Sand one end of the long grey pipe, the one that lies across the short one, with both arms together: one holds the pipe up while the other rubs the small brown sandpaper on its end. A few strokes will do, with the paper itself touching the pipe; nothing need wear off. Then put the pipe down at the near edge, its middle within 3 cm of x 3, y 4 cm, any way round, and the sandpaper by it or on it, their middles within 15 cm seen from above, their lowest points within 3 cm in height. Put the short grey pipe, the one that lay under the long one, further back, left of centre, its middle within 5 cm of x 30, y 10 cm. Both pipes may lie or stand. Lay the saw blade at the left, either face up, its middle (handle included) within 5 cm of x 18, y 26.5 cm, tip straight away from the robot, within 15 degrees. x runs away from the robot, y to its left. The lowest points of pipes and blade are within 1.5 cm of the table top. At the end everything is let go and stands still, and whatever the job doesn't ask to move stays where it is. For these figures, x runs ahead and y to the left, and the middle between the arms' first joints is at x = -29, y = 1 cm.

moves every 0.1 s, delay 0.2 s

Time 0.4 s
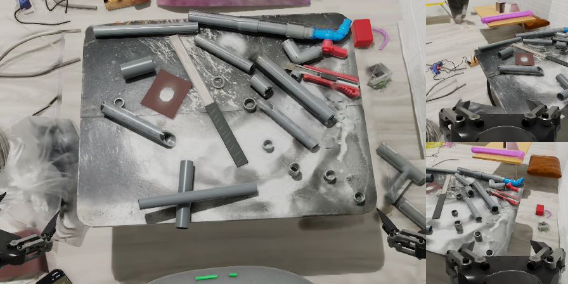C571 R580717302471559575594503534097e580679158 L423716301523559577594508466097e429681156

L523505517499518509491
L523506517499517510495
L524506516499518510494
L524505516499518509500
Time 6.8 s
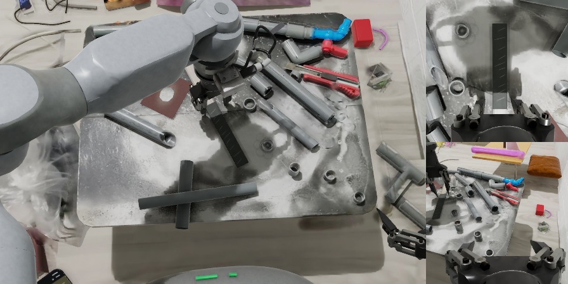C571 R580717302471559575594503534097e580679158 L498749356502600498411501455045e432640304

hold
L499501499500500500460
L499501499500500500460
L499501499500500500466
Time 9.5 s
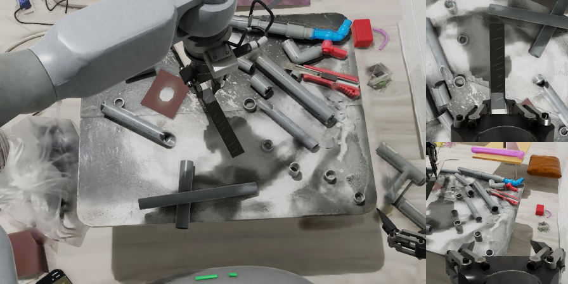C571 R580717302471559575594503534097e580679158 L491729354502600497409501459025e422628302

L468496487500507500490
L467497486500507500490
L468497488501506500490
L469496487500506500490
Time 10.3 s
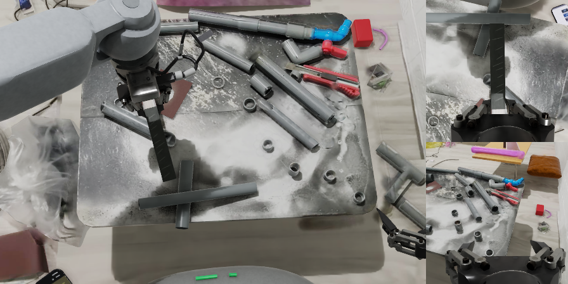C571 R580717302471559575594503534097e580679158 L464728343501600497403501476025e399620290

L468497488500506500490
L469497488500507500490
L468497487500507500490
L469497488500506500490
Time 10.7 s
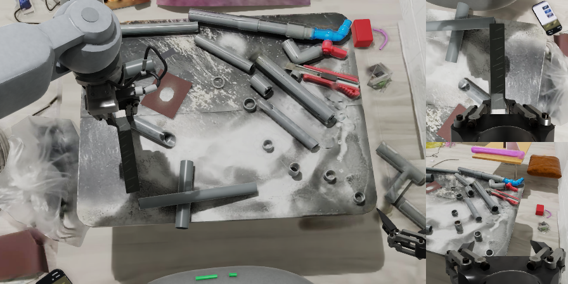C571 R580717302471559575594503534097e580679158 L451727338501600497401500484025e390619282

L472506489501506500490
L473515490501506500490
L477519488499505499490
L487524492
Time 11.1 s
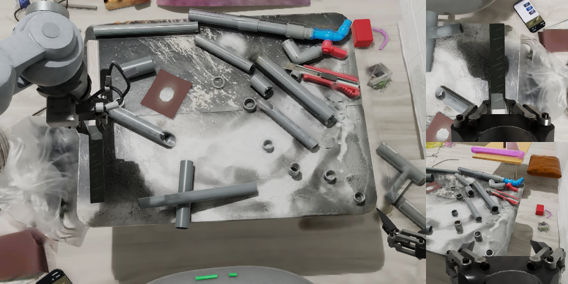C571 R580717302471559575594503534097e580679158 L440729334500600498400500492025e383619275

L496526498
L500526499
L500520501
L500515501
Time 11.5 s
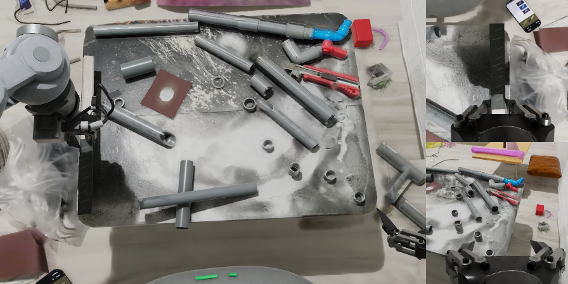C571 R580717302471559575594503534097e580679158 L435740331501600496400501495025e381624272

L500513501e505498506
L501511501e506495507
L500507502
L500504504
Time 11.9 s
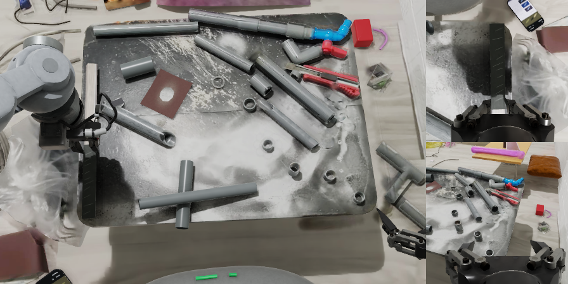C571 R580717302471559575594503534097e580679158 L435745330502600496400501495025e382625274

L501505503
L501506501
L501506501
L501505502e505493506
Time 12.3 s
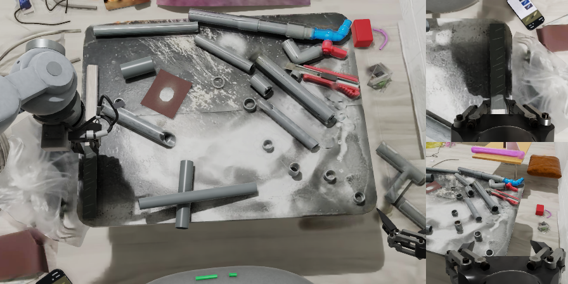C571 R580717302471559575594503534097e580679158 L435748331501600496400501495025e383625275

L501503502e505492506
hold
L501499502
L501499502
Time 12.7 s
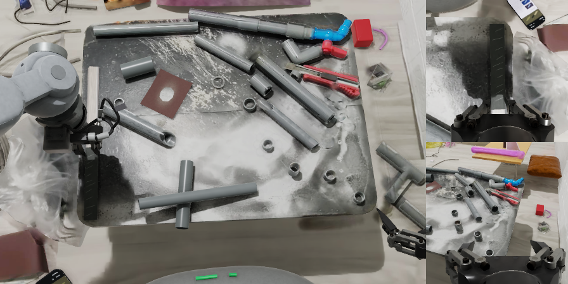C571 R580717302471559575594503534097e580679158 L435749331501600496400501495025e384624276

L501499502
L501499502
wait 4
L500500500500500500518
L500500500500500500518
L500500500500500500516
L500500500500500500505
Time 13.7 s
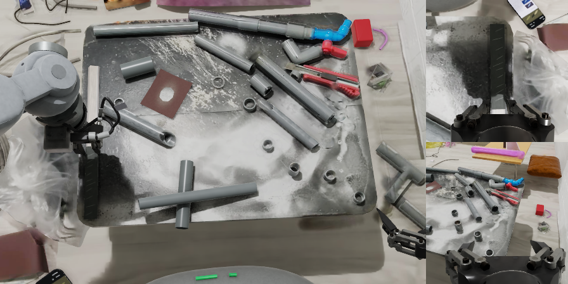C571 R580717302471559575594503534097e580679158 L435749331501600497400501495037e384624277

hold
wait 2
R488501497503496502500 L500487500500497500500
R477502494505493504500 L500473500499494500500
R469506490506490507493e507479488 L501469501498490498500
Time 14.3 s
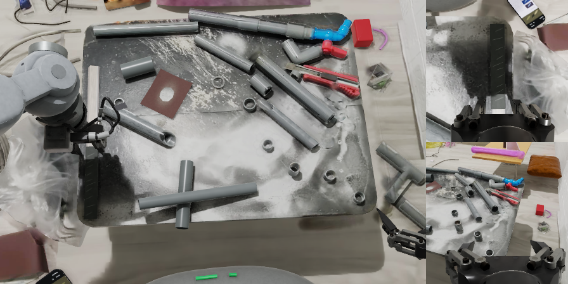C571 R579717303470558576594502535097e581678157 L435748331501600496400501494041e384623276

R465506490507489508493e514477489 L502472501497487497500
R473509490505491505494 L500481501497489498500
R471506491506490506493 L505486507497488499500
R466505491507488507495e514493501 L510490509496485498500
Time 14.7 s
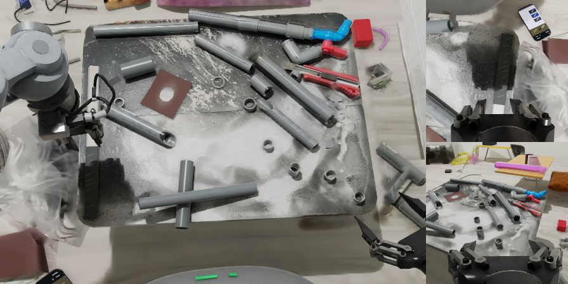C571 R567718299455547576588505548091e582672154 L436737331505600493402503480041e383619275

R474506493505491506500e518492502 L509493510498489498500
R473507492505490505494 L510497512497488499496
R467505492508488507495 L517499512496484498500
R476505494505491505500 L513500510497489498500
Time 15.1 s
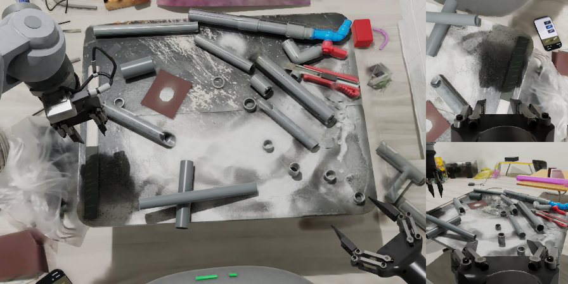C571 R554718296440534572578507562085e587671155 L440733334510599489409504459040e386617278

R477506495505491506494e514507511 L512503511497489498500
R469503495509487507495e517513517 L520505515495484498500
R465506494509485508492 L527505519495482497500
R466506495509485509494 L525504520495482497500e516516516
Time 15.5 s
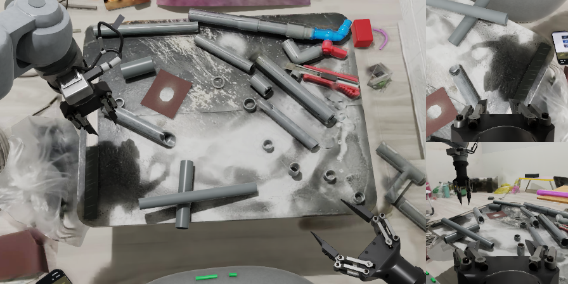C571 R543719294426520564567505574078e591675160 L449734340516598487419505442038e391619283

R465506496508485506492 L523505519495482498494e515516514
R464507497507486502495 L524505519495482497494
R475503498504491501500 L515503512497489498500
R475503500502491497500 L509504509497490499500
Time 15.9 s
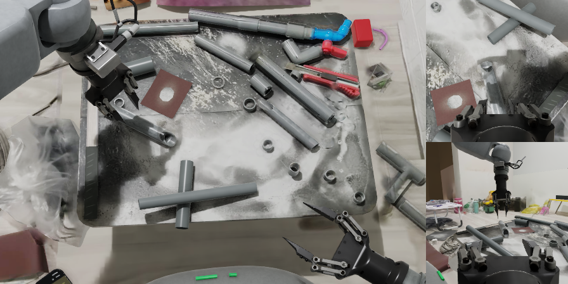C571 R529720292413507549550500587069e595684169 L460735347524596485437504423033e397624289

R469504501502489492500 L513505509496487498500
R468499503502489493500 L514506508496488498500
R468498506502488492493 L511517508498492498500
R467500508503486490493 L512529509498494499500
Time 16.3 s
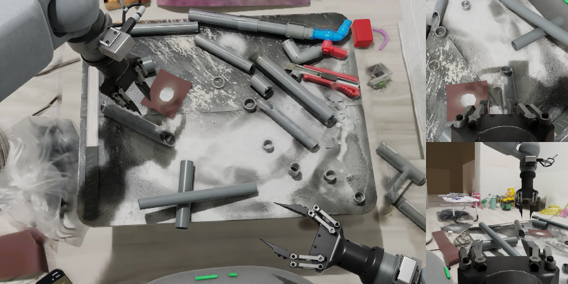C571 R520722292409511540539495592069e597689176 L464736351528595485448502414032e401627292

R476496506503490493495 L508525504498496500500
R478498508502489493495 L503511501
R475500513502486490500 L498501501
R473498519504483488493
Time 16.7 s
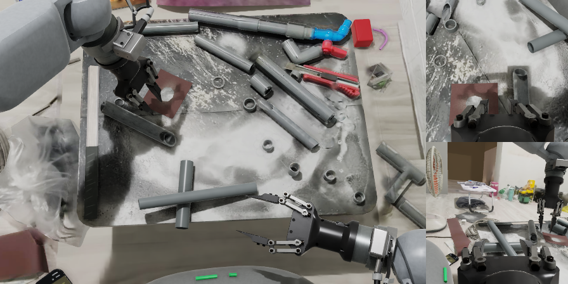C571 R509722295406521526524489597062e601695190 L468744354530594485455501411032e406632295

R473501516503483488495
R477504514503484488494
R480506511503484488500
R486512508502490492500
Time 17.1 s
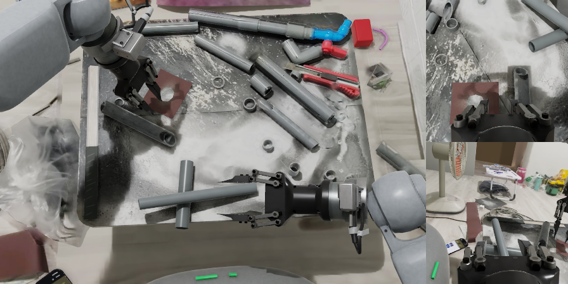C571 R497722303408538504497482598054e604701216 L468744354530594486455501411032e406632295

R491516505500496497500e507495522
R494517501e509494511
R499515501
R498511500
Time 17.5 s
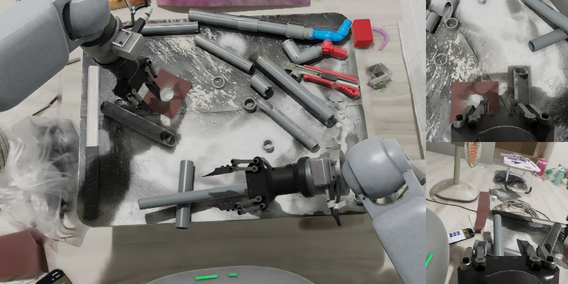C571 R493726306410544497487481597052e604702229 L468744354530594486455501411032e405632295

R498509501
R497506502500499500500
R497506502e504497507
R497506501e505496507
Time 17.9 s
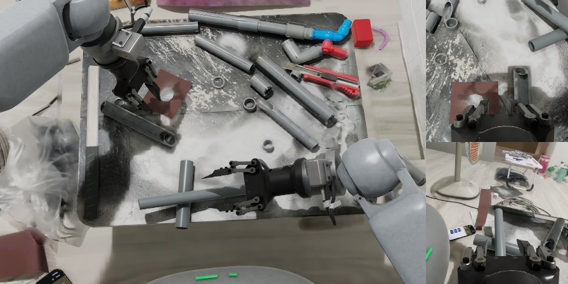C571 R493730306411545496486481597052e605701231 L468744354530594486455501411032e405632295

R500508500
R500506500
R500503501
hold
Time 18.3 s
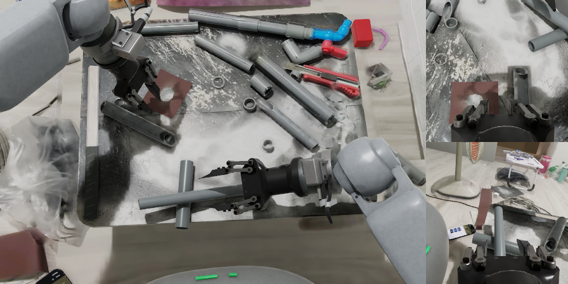C571 R492732306411544495486481597052e606701232 L468744354530594486455501411032e405632295

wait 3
R499502500 L501502500
R499504500 L501503500
R499506500 L501503501
R499505500 L501502502
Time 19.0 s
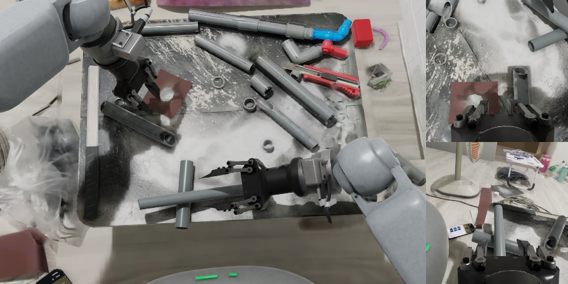C571 R492733307411545495486481597052e605701232 L468744353530594485455500411032e406632295

R498505500 L502502502
R498505500 L502503502
R498506500 L502503502
R499505500500500501500 L501503502
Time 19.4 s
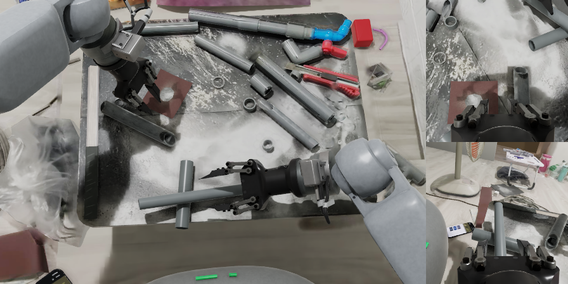C571 R491735307411545495486481597052e605701232 L468745354530594485456500410032e406633295

R499505500 L501503502
R499506499 L501503501
R499506499 L501503501
R499505499 L501502501
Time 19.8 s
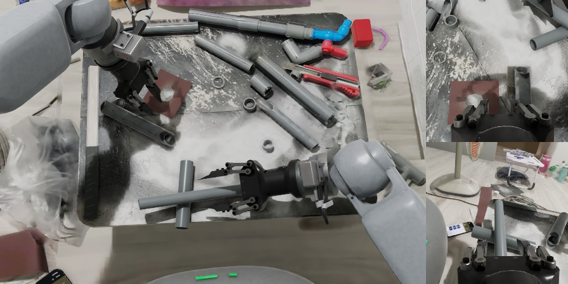C571 R491737307410544496486481597052e604701232 L468746354530594485456500410032e406633295

R500505499 L501503501
R500506499 L500503501
R500507499 L500504501
R499505499 L500503501
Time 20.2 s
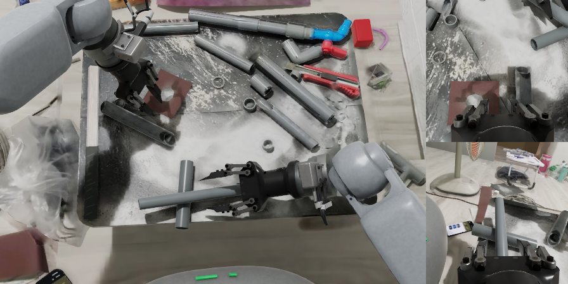C571 R491739307410544495486481597052e604702232 L468747354530594485456500410032e407634295

R499502499 L501504501
L501505501
L500506501
L500506501
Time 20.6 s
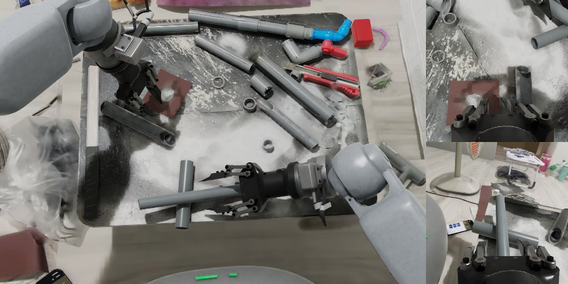C571 R491740307410544495486481597052e604702232 L468748354530594485456500410032e407634295

L500506502
L500500500
L500500500
hold
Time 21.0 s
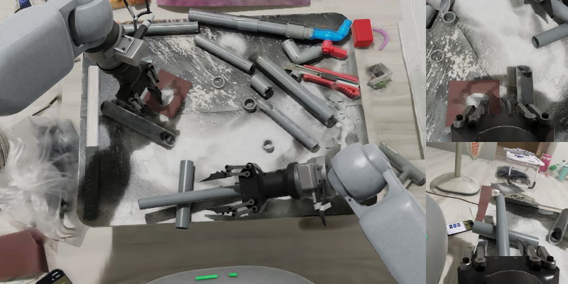C571 R491740307410544495486481597052e604702232 L468749354531594485455501410031e407635295

hold
R500500500500500500460 L500501500500500500469
R500500500500500500460 L500502500500500500469
R500500500500500500460 L499502500500500500479
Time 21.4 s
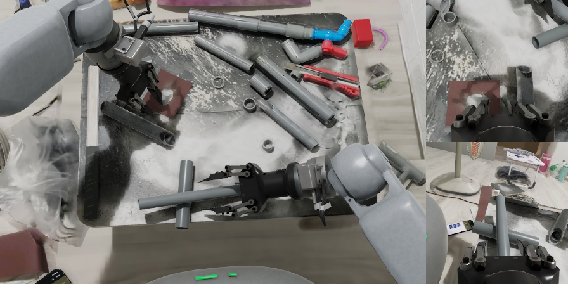C571 R491740307410544495486481597047e604702232 L468749354531594486456501410026e407635295

R500500500500500500478 L500501500500500500493
R500495500500500500481 L500494501500500500493
R500490500500500500481 L500487501500500500493
R500478500500500500481 L500472501
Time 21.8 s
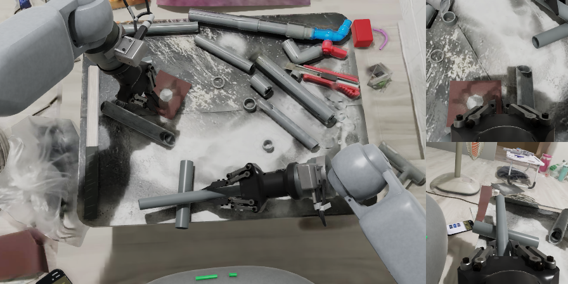C571 R491740307410544495486481597021e604702232 L468749354530594485455500410008e407634295

R502471501 L500461502
R502466502 L502451503
R502466502 L503449502
R502476502 L502461502
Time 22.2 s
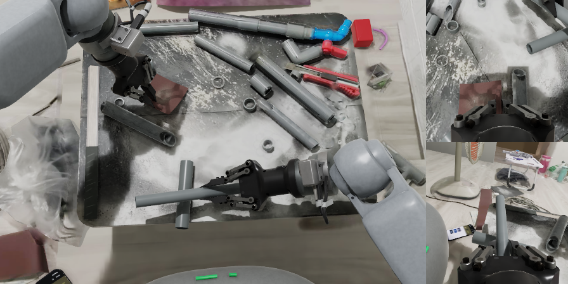C571 R491732306410544495486482597021e605701232 L468739354530594485455500410008e405630294

R502486501 L502477501
R502493500e508494504 L501487499
R502494501e509493505 L501488501
R502496501 L501489502
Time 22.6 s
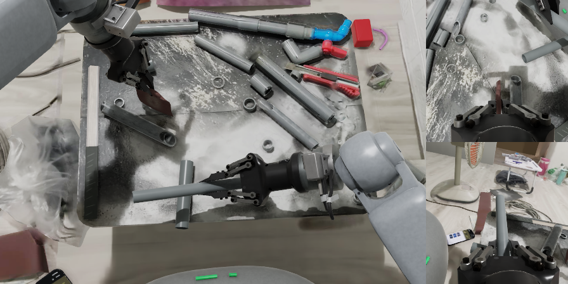C571 R491724307410543495486482597021e607700234 L468726354530594485455500411008e402623293

R501497500 L501491501
R501496500 L501491501
R501496500 L501491501e502489500
R501495500 L501491501e502487500
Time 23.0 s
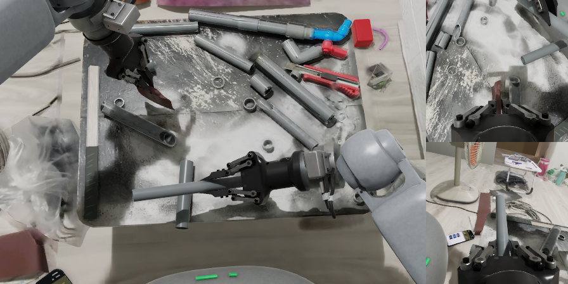C571 R491723307410544495486482597021e608699235 L468723354530594485455500411008e402621292

R502496500 L500493501
R502498500 L502496501
R502499501 L502498501
R502499501 L502498501
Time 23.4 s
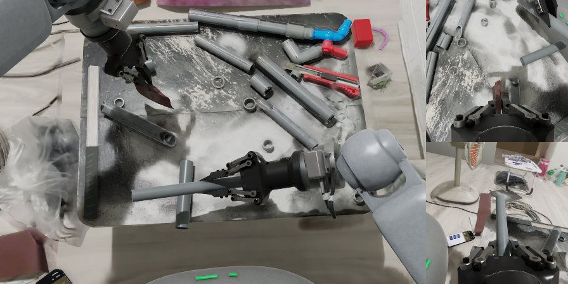C571 R491722307410544495486482597021e608698235 L468721354530594485456500410008e402619292

R502499501 L501498501
L501498501
L501498501
L501498501
hold
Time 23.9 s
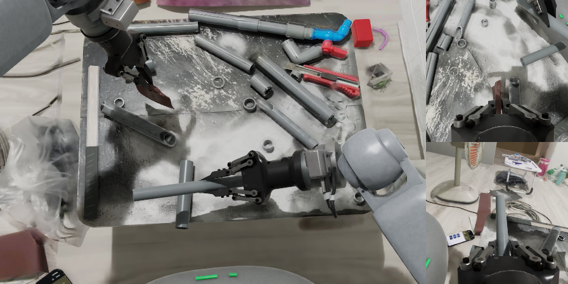C571 R491722307410544495486482597021e609698235 L468721354530594485456500410008e402619292

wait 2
R506500502499504501490 L505497498500496500493
R513501503498509502490 L510494496500491500493
R521504505497515503490 L516491492500485500493
R525504506496518504490 L518490489500482500493
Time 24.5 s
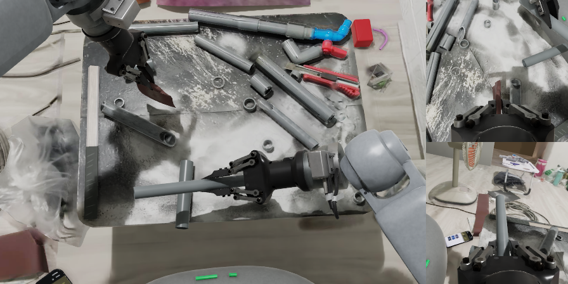C571 R493721308409542500492483598021e610697230 L470720354531594487461500408008e401618291

R528504506496518504490 L520489487500482500493
R528503507496518503490 L521490487500483500493
R528503507496519503490 L521489487500483499493
R527503507496519504490 L520489487500482499493
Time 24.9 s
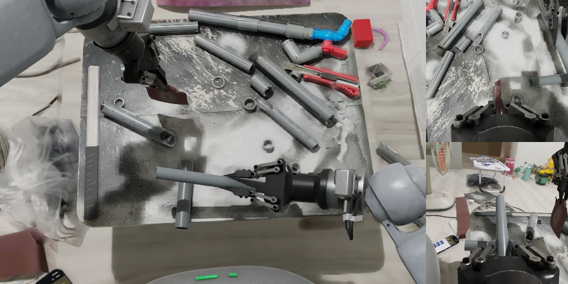C571 R502723310409538518515488598021e612695216 L477716351533594496485501401008e398616289

R526503507496518505490 L519489488500482500493
R526502507496519505490 L521490487500482500493
R527503507496519504490 L521492486499482500493e522437500
R526503506495519504490 L513492488500482503493e529433499
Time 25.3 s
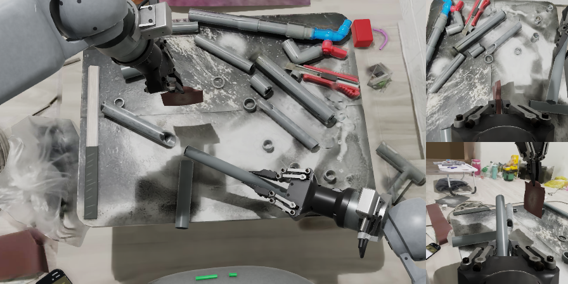C571 R514724313416535542543496590021e611692198 L488710347536593506516500401008e397611286

R515501505497511503490 L510494487500483503493
R504499501499504502490 L510497484500483502493
Re494503497 L514498478500490501493e515476497
L517498471e515478498
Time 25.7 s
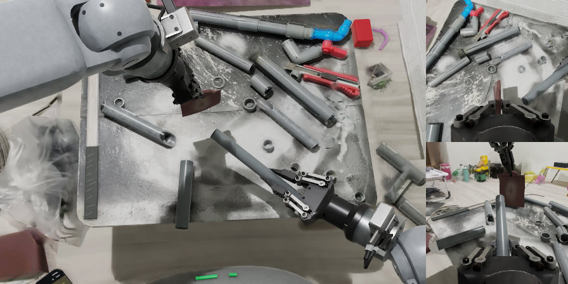C571 R521725315422534553557501582021e606690189 L494707343531594515543500410008e405592286

L516499468
L515501466
L519501482
L523500499e532484508
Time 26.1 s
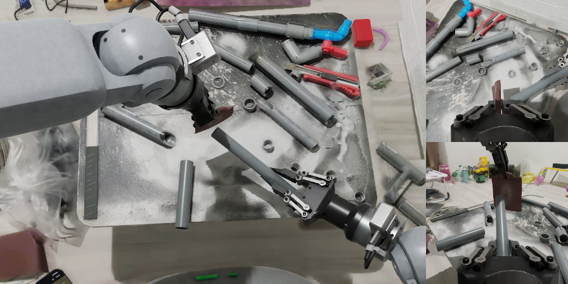C571 R521725315423533554557501582021e605691188 L501706332530594516545501411008e410585285

L511501505e528480502
L494501501
L478502492
L472501485e489485482
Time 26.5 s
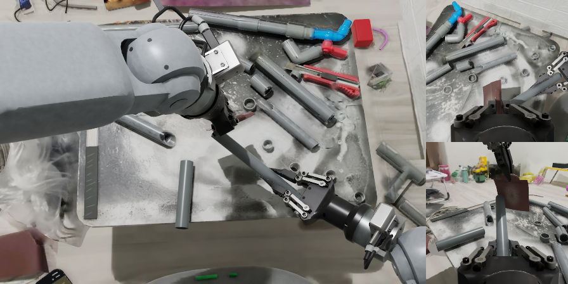C571 R521725315423533554558502582021e605691188 L506706332530594516544501410008e416580285

L477501487e499480484
L485501491
L503502499
L517501506e528491507
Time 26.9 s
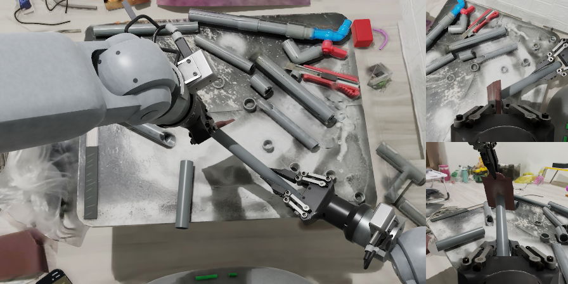C571 R521725315423533554558502582021e605691188 L498706328530594516544501410008e416575281

L524501511e536491510
L522501513
L509500507
L497501498
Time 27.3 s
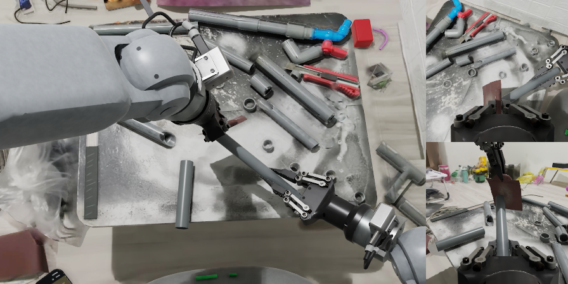C571 R521725315423534554558502582021e605691188 L506706331530594516544501410008e423572283

L480502491
L471501486e485491485
L476501487e491490487
L485501490
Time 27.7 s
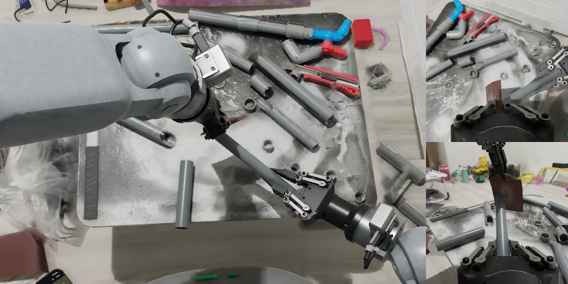C571 R521725315423534554558502582021e605691188 L501706329531594516544501410008e423572282

L503502500
L517501507
L525501511
L524501512
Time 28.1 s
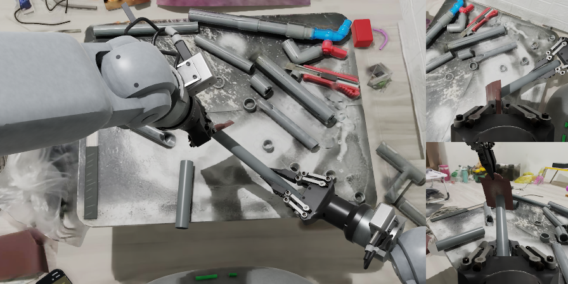C571 R521725315423534554558502582021e605691188 L500706328530594516544501410008e422570280

L510502505
L496501499
L481502491
L472501486
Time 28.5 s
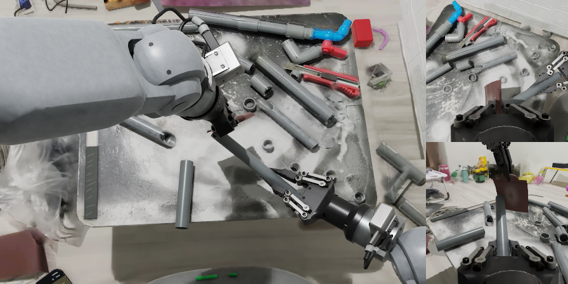C571 R521725315423534554558502582021e605691188 L506706331530594516544501410008e427571283

L477501486
L486501490
L504501499
L516501507e518500508
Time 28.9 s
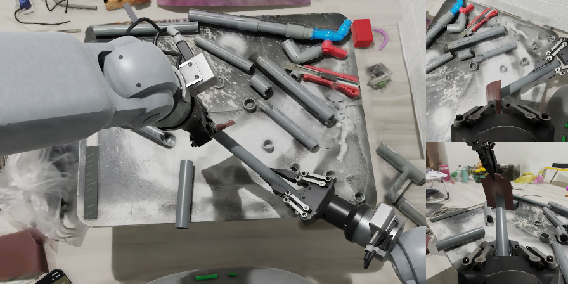C571 R521725315423534554558502582021e605691188 L498706327530594516544501410008e423570280

L524501511e523502512
L524501512
L510501505
L497501499
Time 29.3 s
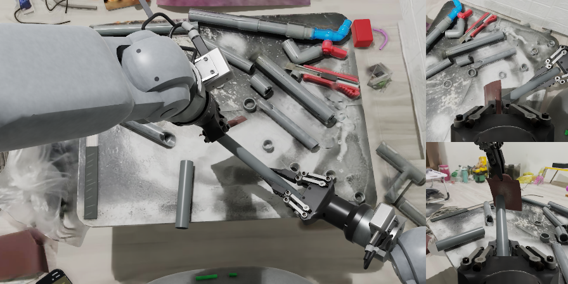C571 R521725315423534554558502582021e605691188 L506706330530594516544501410008e426570282

L483502492
L478501489
L479501488
L485501491
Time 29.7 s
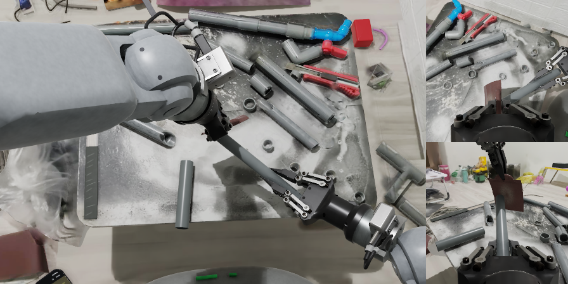C571 R521725315423534554558502582021e605691188 L502706329530594516544501410008e425570281

L489501493
L498501497
L504501501
L507501503
